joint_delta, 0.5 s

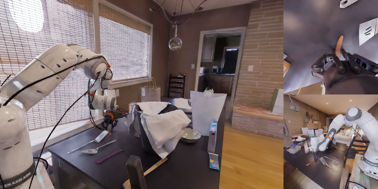R joints -4 46 31 -108 -33 148 -27, 559 297 13, 1 9 -100, -96 27 1, 36. Camera 14 -598 537, 70 69 -21, 70 -71 2

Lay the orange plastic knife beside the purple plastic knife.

R512504488502492510517481
